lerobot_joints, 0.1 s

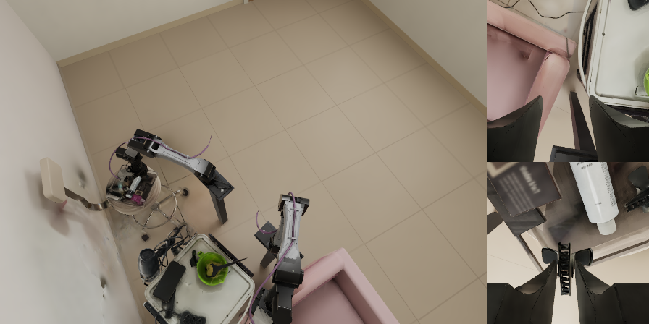R joints -63 162 102 -26 -18 -68, 223 -626 -213, 32 7 -95, 10 -99 -4, 19. L joints 35 64 71 -59 16 17, 236 350 245, 64 11 -76, 20 -98 3, 48. Camera 246 259 1342, -30 -30 -91, -71 70 0
{"right_j1.pos": -63.3, "right_j2.pos": 161.6, "right_j3.pos": 102.2, "right_j4.pos": -25.8, "right_j5.pos": -18.3, "right_j6.pos": -68.2, "right_grip.pos": 21, "left_j1.pos": 34.9, "left_j2.pos": 64.4, "left_j3.pos": 71.1, "left_j4.pos": -58.9, "left_j5.pos": 15.7, "left_j6.pos": 17.1, "left_grip.pos": 55}

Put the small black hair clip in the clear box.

{"right_j1.pos": -63.4, "right_j2.pos": 168.7, "right_j3.pos": 106.0, "right_j4.pos": -23.7, "right_j5.pos": -20.7, "right_j6.pos": -68.8, "right_grip.pos": 0, "left_j1.pos": 34.9, "left_j2.pos": 64.4, "left_j3.pos": 71.1, "left_j4.pos": -58.9, "left_j5.pos": 15.7, "left_j6.pos": 17.1, "left_grip.pos": 56}
